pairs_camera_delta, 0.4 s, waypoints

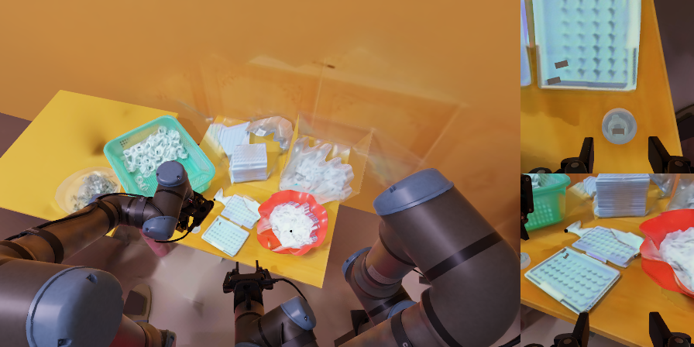R -39 279 972, -6 -41 91, 100 -7 4, 55. L -232 164 1083, 0 55 84, -51 72 -47, 50. Camera 1046, 0 -55 -84

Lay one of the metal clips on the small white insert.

R: position x=+0 y=+0 z=+0 rotation rx=+0.1 ry=-0.1 rz=+0.0 grip=-1 | L: position x=+0 y=-14 z=-17 rotation rx=+0.2 ry=+0.0 rz=-0.1 grip=+1
